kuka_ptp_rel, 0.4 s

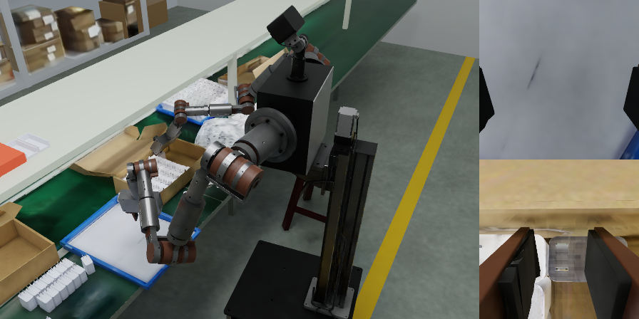R joints -51 83 66 -58 -2 64 44, 797 -229 84, 57 -10 -82, -17 -99 0, 25. L joints -106 -74 125 -111 -30 98 18, 559 259 136, 7 -25 -97, -96 -27 0, 70. Torso joints 581. Base. Camera -247 1325 1286, 30 -77 -56, -93 -37 0

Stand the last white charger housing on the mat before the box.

R: PTP_REL {A1 0.11, A2 0.12, A3 0.03, A4 0.47, A5 0.03, A6 -0.30, A7 -0.13}
R: GRIP(0.0)
L: GRIP(69.5)
